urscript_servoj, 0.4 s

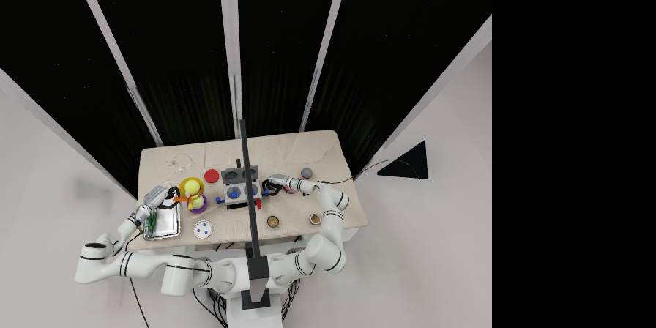R joints 57 -95 -15 -37 -112 53 77, 425 -120 40, -46 70 -55, 83 56 2, 21, tips -15 90 117, -34 110 147, -43 76 115, -55 77 96, -72 81 90. L joints -15 -52 -13 -82 121 70 -50, 342 296 246, -3 -84 -54, 86 -30 42, 17, tips 8 88 114, 30 106 149, 28 82 89, 43 83 79, 60 85 70. Camera -151 24 1340, 51 -3 -86, -9 -100 -2
servoj([1.0020, -1.6645, -0.2550, -0.6517, -1.9470, 0.9250, 1.3448]) # right
rq_move(205) # right
set_thumb([-0.015, 0.090, 0.117]) # right
set_index([-0.034, 0.110, 0.147]) # right
set_middle([-0.043, 0.076, 0.115]) # right
set_ring([-0.055, 0.077, 0.096]) # right
set_little([-0.072, 0.081, 0.090]) # right
servoj([-0.2662, -0.9069, -0.2299, -1.4319, 2.1192, 1.2177, -0.8651]) # left
rq_move(214) # left
set_thumb([0.008, 0.088, 0.114]) # left
set_index([0.030, 0.106, 0.149]) # left
set_middle([0.028, 0.082, 0.089]) # left
set_ring([0.043, 0.083, 0.079]) # left
set_little([0.060, 0.085, 0.070]) # left

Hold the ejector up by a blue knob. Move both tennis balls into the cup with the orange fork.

rq_move(244) # right
servoj([-0.3340, -1.0590, -0.1607, -1.1441, 2.1517, 1.3460, -1.2554]) # left
rq_move(255) # left
set_thumb([0.009, 0.088, 0.115]) # left
set_index([0.030, 0.105, 0.149]) # left
